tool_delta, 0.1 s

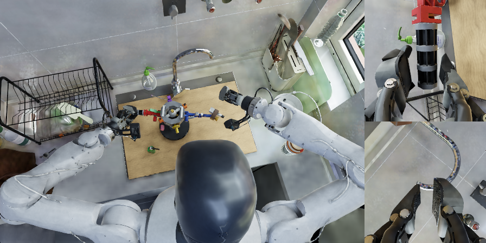R 154 962 451, -69 45 57, -62 -77 -14, 15. L -230 1062 407, 57 39 73, 0 88 -47, 33. Camera 1243, -1 95 32, 100 1 0

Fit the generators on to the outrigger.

R500500500500500500501 L501500500500500499467
